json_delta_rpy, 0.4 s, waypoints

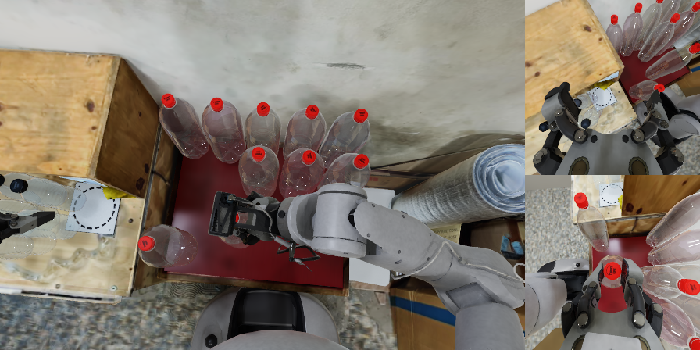R 308 108 350, 7 76 -64, 100 -9 0, 31. L 320 442 466, 66 -39 -64, -50 -87 1, 121. Camera 227 38 974, 27 1 -96, 5 -100 0

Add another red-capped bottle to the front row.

{"right": {"position": {"x": 98.9, "y": 80.5, "z": -0.3}, "rotation": {"roll": -0.2, "pitch": 0.1, "yaw": -15.4}, "grip": 0.14}, "left": {"position": {"x": -0.1, "y": 0.2, "z": -0.2}}}
